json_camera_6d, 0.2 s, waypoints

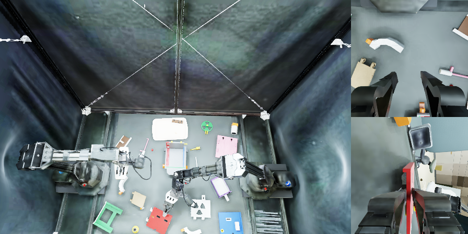R -55 509 1093, -31 95 6, -19 -1 -98, 7. L -263 257 1074, -3 44 90, 2 -90 44, 34. Camera 1254, 2 -44 -90
{"right": {"position": [-0.055, 0.509, 1.093], "rotation": [0.930, 0.319, -0.183, -0.191, -0.005, -0.981], "gripper": 0.007}, "left": {"position": [-0.263, 0.257, 1.074], "rotation": [-0.999, -0.028, -0.014, 0.019, -0.898, 0.440], "gripper": 0.034}}

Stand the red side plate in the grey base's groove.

{"right": {"position": [-0.060, 0.480, 1.052], "rotation": [0.927, 0.340, -0.161, -0.166, -0.013, -0.986], "gripper": 0.000}, "left": {"position": [-0.263, 0.258, 1.074], "rotation": [-0.999, -0.030, -0.016, 0.020, -0.898, 0.440], "gripper": 0.035}}
